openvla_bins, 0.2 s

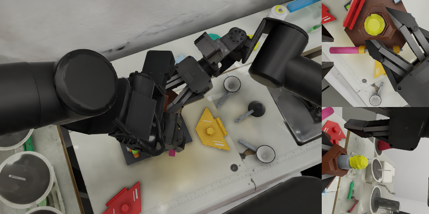R -1 -6 645, -78 62 11, -58 -78 25, 33. L 16 76 595, 26 36 90, 95 8 -30, 32. Camera 799, 0 -35 -94

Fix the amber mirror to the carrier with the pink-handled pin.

128 128 128 128 128 128 0 130 131 135 128 128 128 80
